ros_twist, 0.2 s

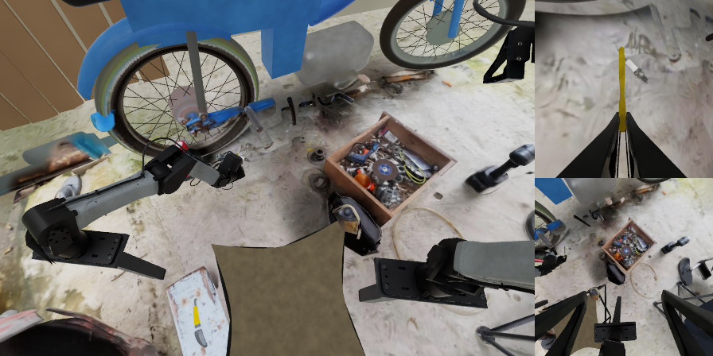R 272 -450 758, 46 -2 -89, -3 -100 1, 98. L 477 154 47, 63 -8 -77, 29 -90 33, 10. Camera -95 -92 1032, 48 9 -87, 10 -99 -4

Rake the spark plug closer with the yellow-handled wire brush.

right_twist: {linear: {x: 0.000, y: 0.000, z: 0.000}, angular: {x: 0.00, y: 0.00, z: 0.00}}
right_gripper: {position: 0.098}
left_twist: {linear: {x: -0.022, y: -0.018, z: -0.018}, angular: {x: 0.13, y: 0.12, z: -0.37}}
left_gripper: {position: 0.000}
